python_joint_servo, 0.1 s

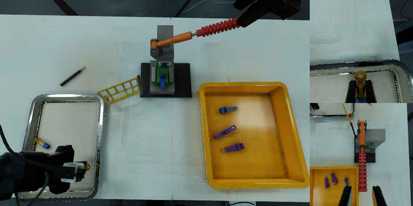R joints 36 -148 -50 -93 31 -53 21, 402 -153 355, -1 41 -91, 100 1 -1, 31. L joints -41 89 -94 -119 -16 -2 58, 98 231 65, 2 -57 -82, -100 2 -4, 12. Camera 139 14 612, 29 0 -96, 1 -100 1
right.servo_j([0.629, -2.582, -0.875, -1.630, 0.536, -0.931, 0.360])
right.gripper.move(0.031)
left.servo_j([-0.717, 1.562, -1.633, -2.077, -0.281, -0.042, 1.017])
left.gripper.move(0.012)

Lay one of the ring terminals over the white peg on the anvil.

right.gripper.move(0.032)
left.servo_j([-0.751, 1.601, -1.660, -2.121, -0.278, -0.037, 1.008])
left.gripper.move(0.000)
